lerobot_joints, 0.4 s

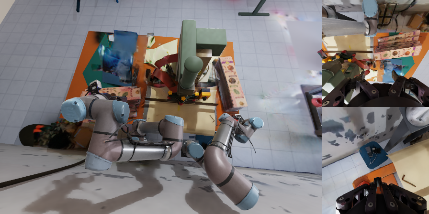R joints -130 -85 -130 -56 90 -16, 210 -585 102, -1 0 -100, 39 92 0, 10. L joints -2 -49 -78 -142 61 89, 265 289 572, 50 -1 -87, 1 100 0, 87. Camera 46 -2 1182, 28 6 -96, 9 -100 -3
{"right_j1.pos": -129.5, "right_j2.pos": -85.0, "right_j3.pos": -129.8, "right_j4.pos": -56.2, "right_j5.pos": 90.0, "right_j6.pos": -15.6, "right_grip.pos": 11, "left_j1.pos": -2.0, "left_j2.pos": -48.7, "left_j3.pos": -78.2, "left_j4.pos": -142.3, "left_j5.pos": 60.9, "left_j6.pos": 88.9, "left_grip.pos": 99}

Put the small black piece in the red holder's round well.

{"right_j1.pos": -130.6, "right_j2.pos": -87.8, "right_j3.pos": -126.9, "right_j4.pos": -56.1, "right_j5.pos": 90.0, "right_j6.pos": -16.7, "right_grip.pos": 0, "left_j1.pos": -2.0, "left_j2.pos": -48.7, "left_j3.pos": -78.2, "left_j4.pos": -142.3, "left_j5.pos": 60.9, "left_j6.pos": 88.9, "left_grip.pos": 99}
